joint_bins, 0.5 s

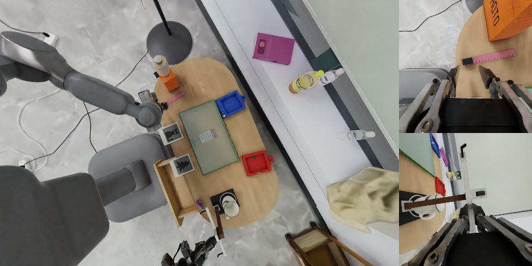R joints -85 29 -16 79 -37 -2 71, 326 -351 220, 94 35 3, -2 -4 100, 14. L joints 50 -46 24 -100 -110 -46 -88, 284 322 63, 2 37 -93, 100 -2 1, 46. Camera 411 54 841, 2 6 -100, 93 -37 0

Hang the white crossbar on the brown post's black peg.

128 127 128 129 129 129 128 93 128 128 128 128 128 128 128 133
